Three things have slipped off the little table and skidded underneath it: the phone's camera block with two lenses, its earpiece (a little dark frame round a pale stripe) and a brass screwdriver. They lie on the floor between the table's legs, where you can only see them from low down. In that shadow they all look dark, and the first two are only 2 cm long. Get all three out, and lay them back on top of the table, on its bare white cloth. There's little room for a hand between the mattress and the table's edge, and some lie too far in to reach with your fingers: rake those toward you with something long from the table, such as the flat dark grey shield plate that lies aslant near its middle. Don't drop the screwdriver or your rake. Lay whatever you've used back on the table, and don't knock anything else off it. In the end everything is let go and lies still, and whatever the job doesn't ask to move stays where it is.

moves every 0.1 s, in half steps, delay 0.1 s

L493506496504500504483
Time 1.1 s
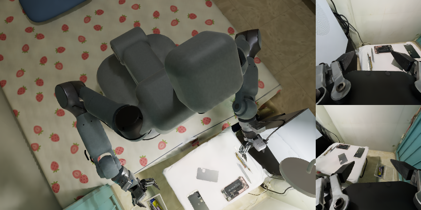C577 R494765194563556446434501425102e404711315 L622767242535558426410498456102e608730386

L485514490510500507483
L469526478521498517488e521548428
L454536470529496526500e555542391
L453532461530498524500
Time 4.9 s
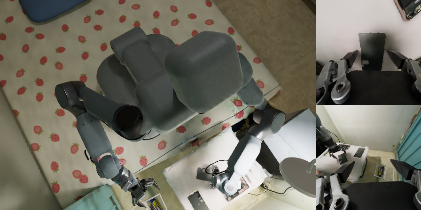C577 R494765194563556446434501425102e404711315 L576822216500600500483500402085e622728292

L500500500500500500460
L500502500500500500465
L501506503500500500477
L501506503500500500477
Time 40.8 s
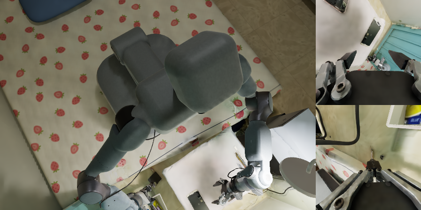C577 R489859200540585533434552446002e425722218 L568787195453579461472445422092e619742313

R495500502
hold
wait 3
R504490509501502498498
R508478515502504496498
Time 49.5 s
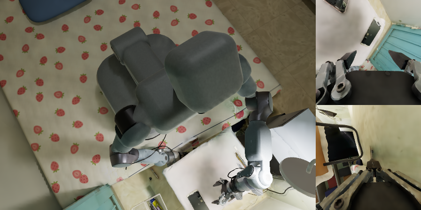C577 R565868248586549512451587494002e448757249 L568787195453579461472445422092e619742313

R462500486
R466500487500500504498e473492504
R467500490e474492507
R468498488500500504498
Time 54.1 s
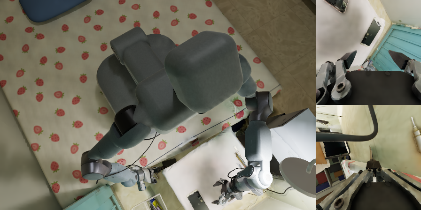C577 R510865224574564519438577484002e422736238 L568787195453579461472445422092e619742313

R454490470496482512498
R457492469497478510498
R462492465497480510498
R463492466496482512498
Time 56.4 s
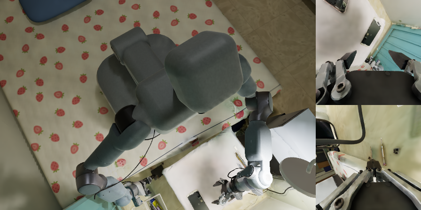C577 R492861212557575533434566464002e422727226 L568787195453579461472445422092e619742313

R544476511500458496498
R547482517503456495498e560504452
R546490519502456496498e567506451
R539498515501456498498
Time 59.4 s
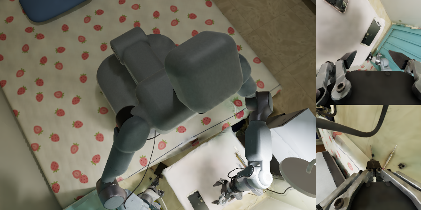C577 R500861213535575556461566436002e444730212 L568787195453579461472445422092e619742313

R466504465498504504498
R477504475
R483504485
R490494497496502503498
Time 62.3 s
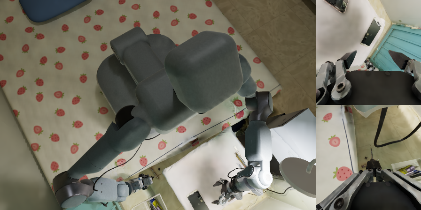C577 R491843210558581512541484410002e411701220 L568787195453579461472445422092e619742313

R496484496454450486498
R496482489449452486498
R499480488448456483498
R496482494449456486498
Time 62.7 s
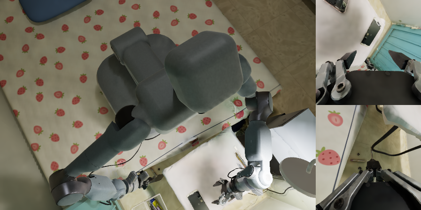C577 R491840208563577505563452439002e409700222 L568787195453579461472445422092e619742313

R496484489448456487498
R504476479444462483498
R503470472441468479498
R502462465445480481498
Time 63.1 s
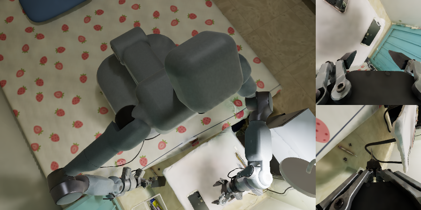C577 R493834203574566493566425492002e408699223 L568787195453579461472445422092e619742313

R505456455447490480498
R504442448458504481498e487498518
R503434441471516483498e484492519
R505416442476518481498
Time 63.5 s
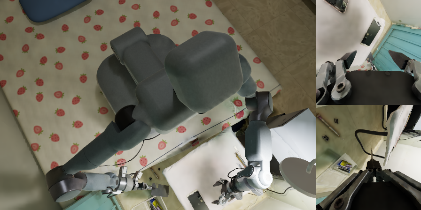C577 R494824194581552475557419516002e407698225 L568787195453579461472445422092e619742313

R507408450479514480498
R530412468479512483498
R556414479479512485498
R598436509485506490498
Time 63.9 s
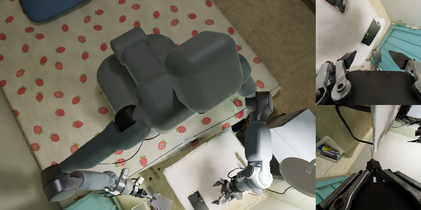C577 R499804183583534457548416525002e405695226 L568787195453579461472445422092e619742313

R621460527488502496498
R640466537489498495498
R639468539490498497498
R630470534489500499498e519572512
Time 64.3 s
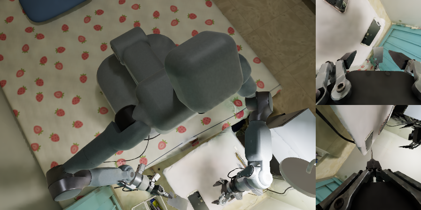C577 R521800188583531454548418532002e407701225 L568787195453579461472445422092e619742313

R630470536490500497498e521582520
R605476528493502496498 L495508497
R587478523493500496498 L490516493
R556486513 L478534487
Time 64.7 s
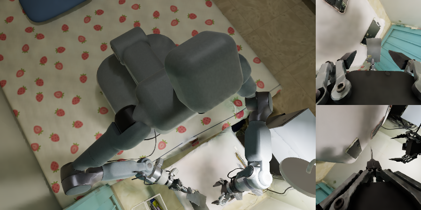C577 R545795195583528452548421537002e412715227 L567788195453579461472445422092e618742312

R538490510e505536525 L471548481
R514496503e493526532 L472548484
L479542485e471518486
L486530488e478514491
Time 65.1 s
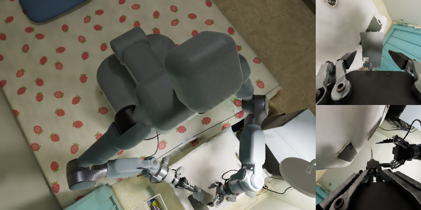C577 R551794196583526452547421538002e414721230 L563796191453579461472445422092e614744309

L489518495
Re495510518 L501508498
Re495510518 L497504501
hold
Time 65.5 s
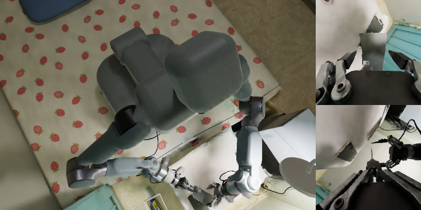C577 R551794196583526452547421538002e413722232 L561799189453579461472445421092e612746308

hold
hold
hold
hold
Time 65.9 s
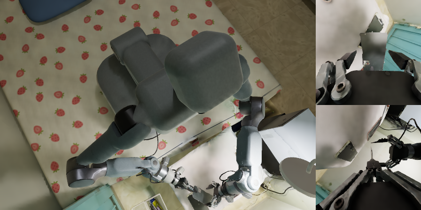C577 R551794196583526451547421538002e413722232 L561799189453579461472445421092e612746308

hold
hold
hold
L500500500500498500460
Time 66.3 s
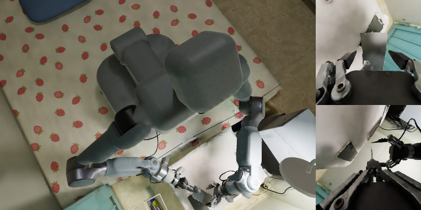C577 R551794196583526452547421538002e413722233 L561799189453579461472445421092e612746308

L500500500500498500460
L500500500500500500460
L502500501500500500477
L502500501500500500477
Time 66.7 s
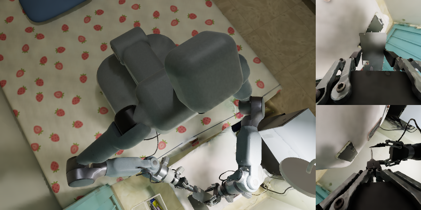C577 R551794197583527452548421538002e413722233 L561799189453579461472445421064e612746308

L502500501500500500477
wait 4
R501498498497500501528
R501498498497500501528
R501502503502500501522
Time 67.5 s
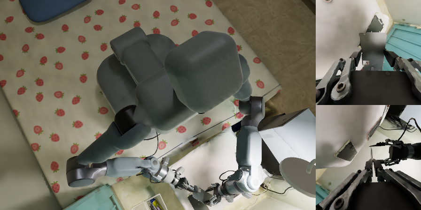C577 R551793196583526451547421539015e413722233 L561799190453579461472445421064e612746308

R499504502502500501507
R499504502
R499504502
hold
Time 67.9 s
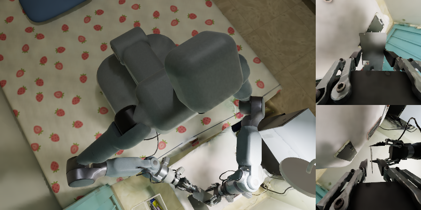C577 R551794196583526451548421539029e412722233 L561799190453579461472445421064e612746308

hold
R489500508
R479496512
R454488524
R436482533e455458531
R419516518521500506500e452440525 L505502507504498496490
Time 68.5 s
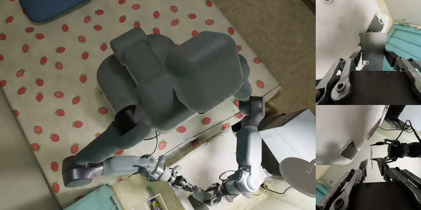C577 R543792201583526452548421539029e408715233 L561799190453579461472445421064e612746308

R409548490541500512500 L512506517509496491490
R406554468544500515500 L522508536515494483490
R406560468546500516500 L535512551523490476490
R410564470546500516500 L541514556527490473490e532470485
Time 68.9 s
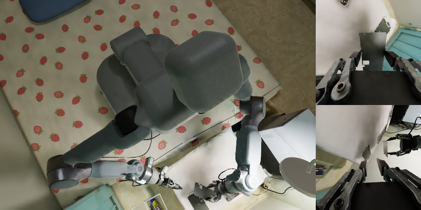C577 R526802199580546463554417514029e402703234 L565802195462587467472456415064e613745308

R412570471544500515500 L540512558528490471490e538460479
R420580476541498521500 L547514562529490470490
R423594479540498527500 L541514561528490471490
R437600486537498528500 L538520557528488471490e532448458
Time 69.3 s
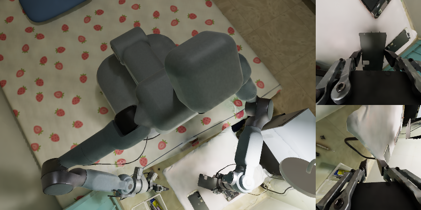C577 R507822197571569487568428484029e403700231 L575806210486598488474484405064e619737303

R445606493537498528500 L534522553528488471490e552410437
R448610496540500527500e535590506 L537540534518494478490
R445612494539500529500e548598502 L529556514505500489490
R455606500537500528500 L510556512
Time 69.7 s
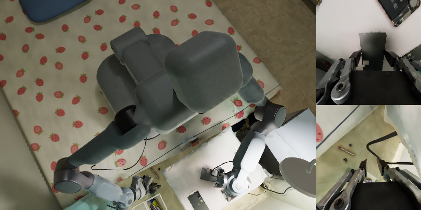C577 R498842200557582510580448470029e409713231 L580812217499600499478499402064e624729296

R465602507537500530500 L503546508e504490493
R491590531534498535500 L501528503e509482487
R510578547527496540500 L511514501
R525558548520496532500 L507504499
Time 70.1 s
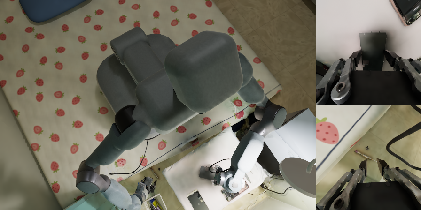C577 R493862207535587534590479461029e424730228 L580820218499600500478500402064e624729296

R526546547516496526500
R513530527511498519500
R512518515506500510500e537512485 Le506486492
R499508502502500505500e518500487 Le506486492
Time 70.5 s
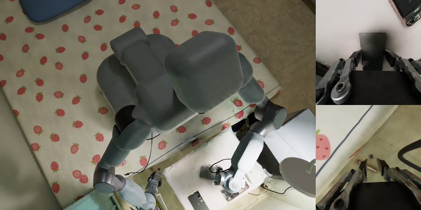C577 R497870216519587545593499462029e437739226 L580820218499600500478500402064e624728296

R498504499 L505500498
hold
hold
hold
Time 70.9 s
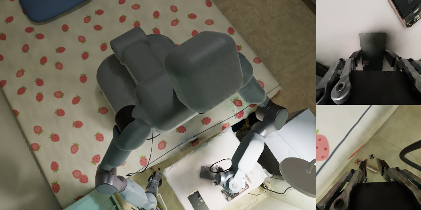C577 R497871216518588545593500463029e439739225 L581820218500600500478500402064e625727295

hold
hold
hold
hold
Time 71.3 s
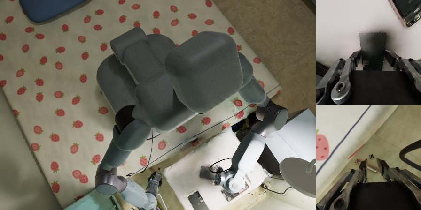C577 R497871216518588545593500463029e439740225 L581820218500600500478500402064e625727295

R501508503500498500500 L500500500500500500522
R502518505500494500500 L500500500500500500522
R505530512499490502500 L500482500500500500518
R507538513497488501500 L500466500500500500506
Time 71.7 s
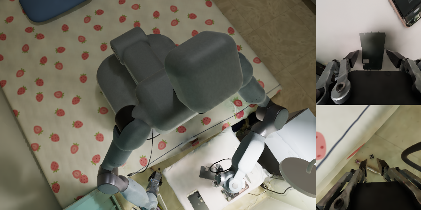C577 R497874217516588545594501466029e441741225 L580820218500600500478500402081e625726295

R507532513498492499500 L512448508497508492500
R501524507 L521440517494516486500
R497516501e518500491 L524442523491522482500
R499510502e514498489 L526446529492524480500e538438504
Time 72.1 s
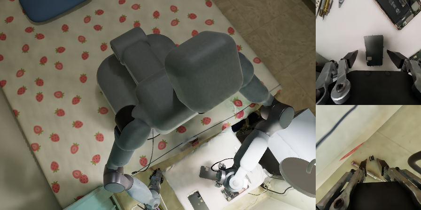C577 R499880219514588545595500470029e446744225 L584810220507600497471499404084e629721296

R496504498 L525448530493524479500e538428499
R496504498 L528448525493524479500
R498504499 L519464521494518486500
R498504499 L511476514496510491500e516452495
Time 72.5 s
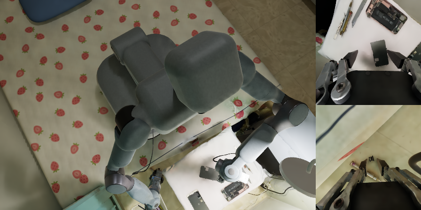C577 R499880219514588545596500471029e448743224 L590799225521597489455499410084e636709296

R498502499 L504490509500504496500e510460489
R496502498e504496493 L506494501
R498504499e504496493
R496504500
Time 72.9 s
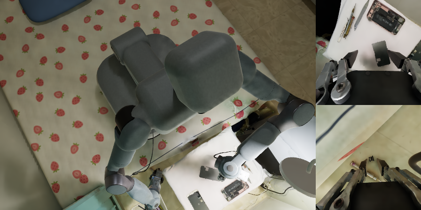C577 R499880219514588545596500471029e448743224 L590798227523597488454500411084e637705296

R496504498
R498504499
R498504499
R498504499
R496502498
R496504500
R498504499
R498502499
R497504501
R498504499499500502470
R496504498499500502470
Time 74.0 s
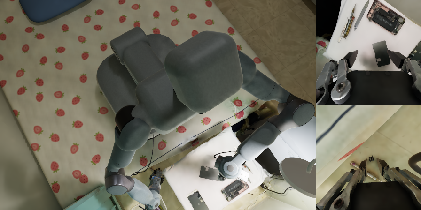C577 R499880219514588545596500471024e448743223 L590798227523597488454500411084e637705296

R493502501501500503481
R492502503502500501487
R493502501500500500487
R495502502499500502487
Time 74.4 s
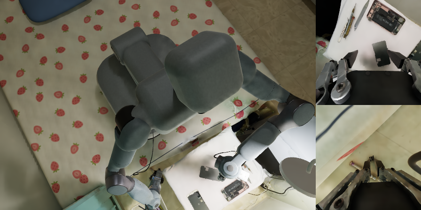C577 R499880219514588545596500470013e448743223 L590798227523597488454500411084e637705296

R495502502
R495502502
R495502502
R495502502
R495502502
R495502502
R495502502
R495502502
R495502502
R495502502
R495502502
R495502502
R495502502
R496492500
R497482501
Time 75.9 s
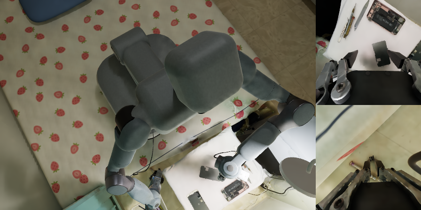C577 R499880219513589545596501471013e447742223 L590798227523597488454500411084e637705296

R499458484502506496490
R505438467504514493490
R495422435507528490490
R496412419511536488490
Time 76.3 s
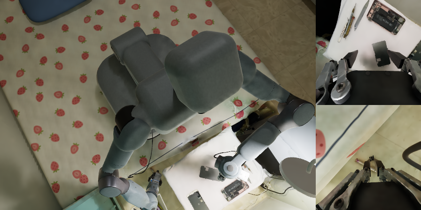C577 R497869213520586546592500460013e439736221 L590798227523597488454500411084e637705296

R506398429506536492490
R523384449502534496490
R542374474503530495490
R547374481504530493490
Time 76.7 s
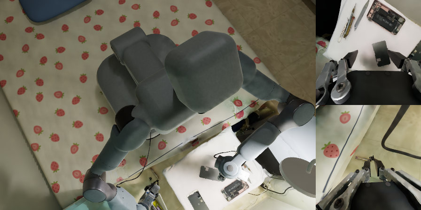C577 R498848202534584542577500436013e427725220 L590798227523597488454500411084e637705296

R546374480504530493490
R543374481503530495490
R555378485501532494490
R568384489502534492490
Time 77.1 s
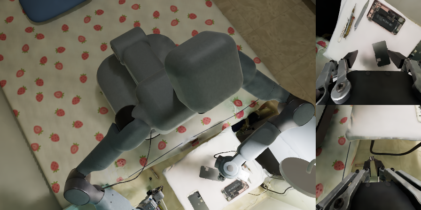C577 R504826197544583534561501421013e417714221 L590798227523597488454500411084e637705296

R596420510503534495490e480492517
R618452524500536496490e498526517
R633478542501534494490
R629494542501530494490
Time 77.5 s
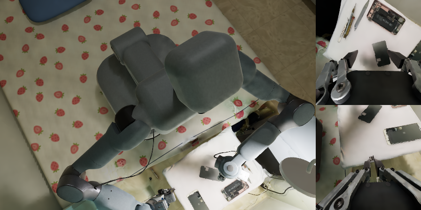C577 R526814199553583519533500405013e414713224 L590798227523597488454500411084e637705296

R582514528501516494490
R533528514
R506526496
R507514499
